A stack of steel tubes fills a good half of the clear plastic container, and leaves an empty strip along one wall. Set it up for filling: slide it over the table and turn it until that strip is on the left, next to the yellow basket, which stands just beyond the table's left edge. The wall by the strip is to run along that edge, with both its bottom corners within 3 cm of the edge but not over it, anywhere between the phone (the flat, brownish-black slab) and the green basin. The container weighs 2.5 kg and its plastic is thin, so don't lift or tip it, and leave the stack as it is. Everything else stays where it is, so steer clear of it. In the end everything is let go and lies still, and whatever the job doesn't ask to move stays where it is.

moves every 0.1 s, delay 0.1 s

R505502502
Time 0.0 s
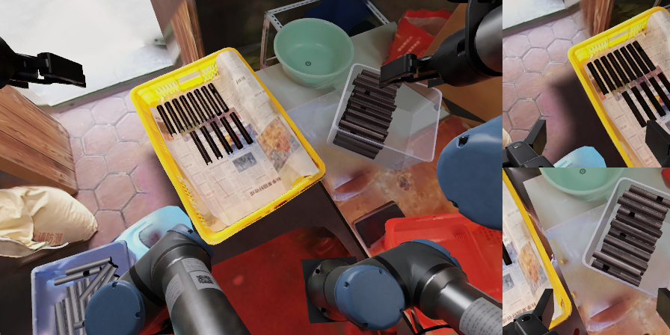C568 R574591334499589545600500503088 L420585327497587550600501505087

R510504505501501500500
R522511512502503500494
R531516517502505501494
R543522523502507501489
R548524525503507501494
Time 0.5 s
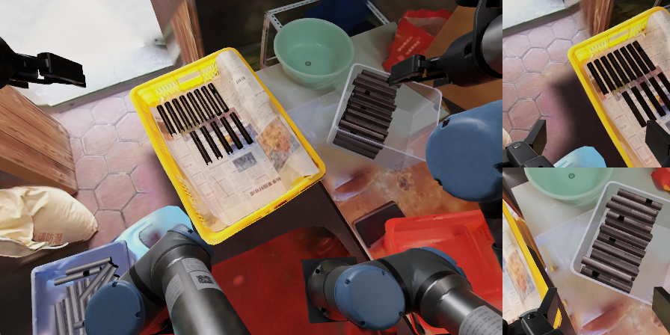C568 R583595339500588547600501498082 L420585327497587550600501505087

R551526527503507500490
R551526526503507500494
R550528527503508501489
R550529526504508501494
R549530526504507501489
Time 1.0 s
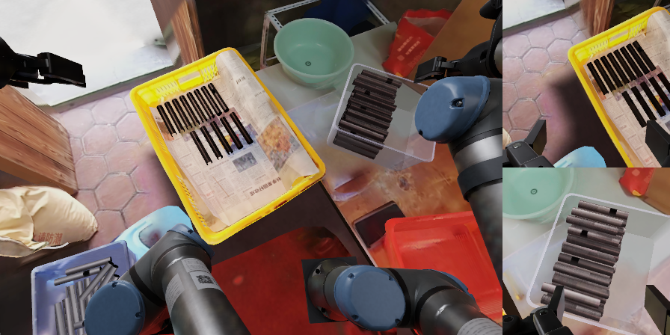C568 R606607351505586551599502486069 L420585327497587550600501505087

R548530525503507500494
R547532525503507501489
R547534525503508501493
R547535525503507501490
R546536524503507500495
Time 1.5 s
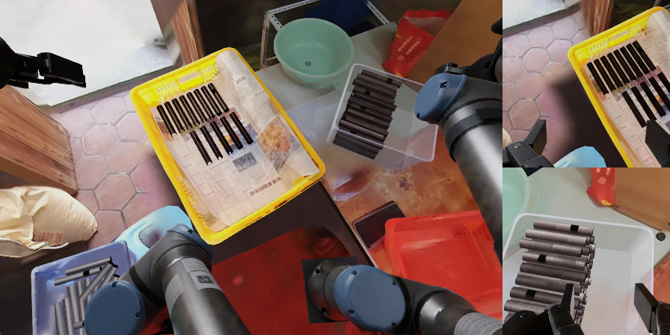C568 R628621363511583555597504475055 L420585327497587550600501505087

R545537524504507500500
R543539523504508501500
R538539521503507501500
R534538519503507501500
R526533515503505500500
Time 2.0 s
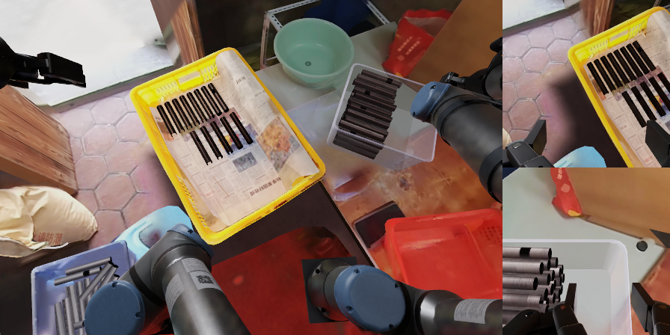C568 R648639373517580557593506464050 L420585327497587550600501505087

R522528511502505500500
R513518507
R509513505
R504505502
R502502501
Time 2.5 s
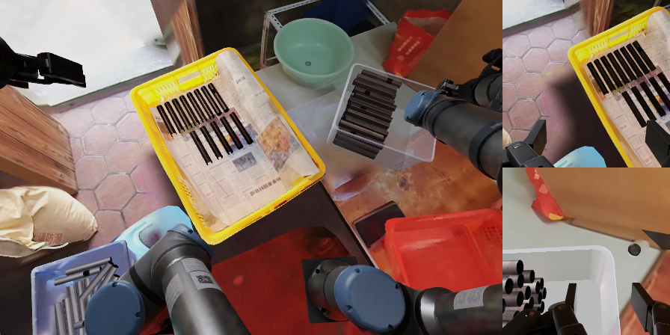C568 R655649377520579558591507459050 L420585327497587550600501505087

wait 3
R501502502
R501505503
R501516502
R501524501
R500531500500500500488
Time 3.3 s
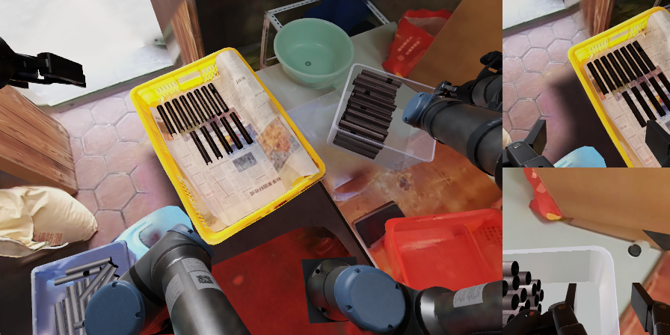C568 R656652378520579558591507459050 L420585327497587550600501505087

R500531500500500501488
R500527499500500501479
R500523499500500500490
R500515499500500500488
R500511499
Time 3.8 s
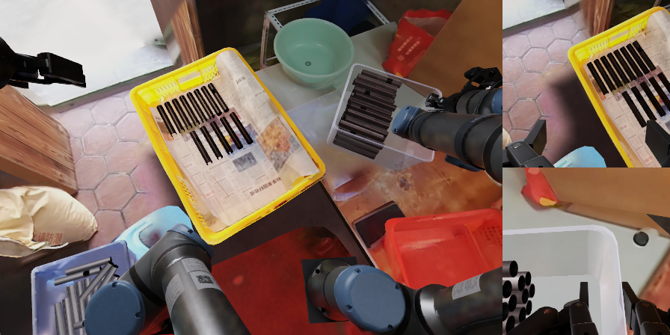C568 R656664378519579559591508460030 L420585327497587550600501505087

R500505499500500500471
R500503499500500500474
R500502499500500500475
R500501500500500500490
R499501500
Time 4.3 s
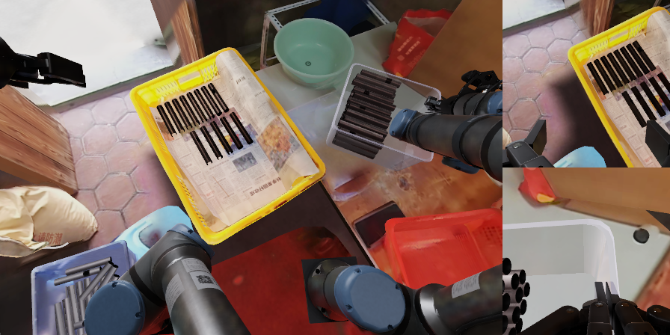C568 R656666377520579559591508459004 L420585327497587550600501505087

hold
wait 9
R502500499
R504499499499501500496
R512499496499503500496
R519499494500506500496
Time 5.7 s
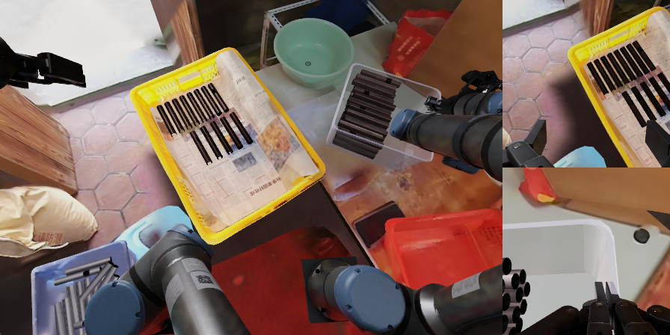C568 R656666377520579558591508459004 L420585327497587550600501505087

R526499491500508500496
R527499490500508500496
R528499486500509500496
R526499484500509500496
R523499481500511499496
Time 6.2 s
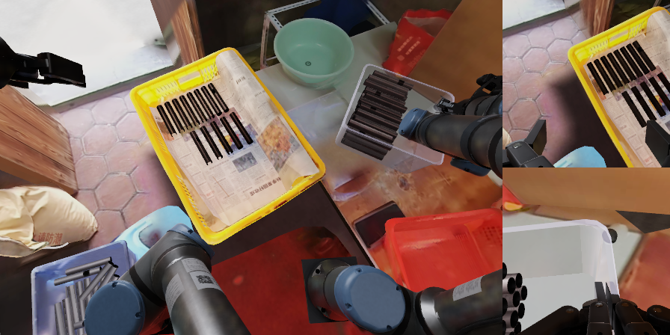C568 R667666373526579556586508449004 L420585327497587550600501505087

R521499479500511499496
R518499475500512499496
R516499473500512500495
R510499471500513500496
R506499471500513500495
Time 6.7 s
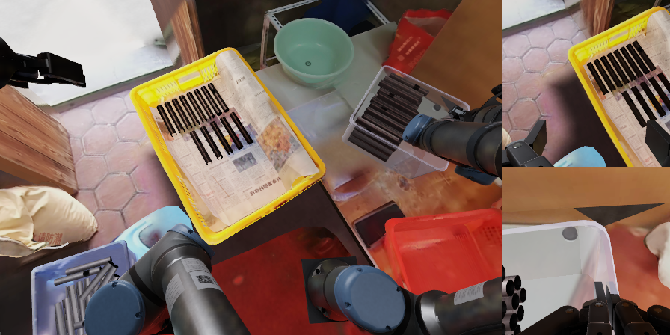C568 R674666363535579550576508435005 L420585327497587550600501505087

R501499472500513500495
R498499473500512500495
R495499475500512499495
R493499476500511499495
R491499478500511499495
